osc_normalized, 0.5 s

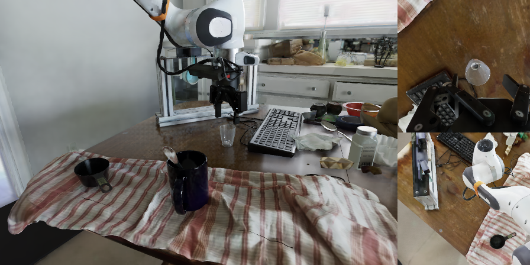R 763 30 87, -1 0 -100, -3 100 0, 80. Camera 290 -533 337, 51 78 -37, 83 -56 -3

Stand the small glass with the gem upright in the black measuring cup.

[0.002, 0.002, -0.002, 0.000, 0.000, 0.000, -0.89]
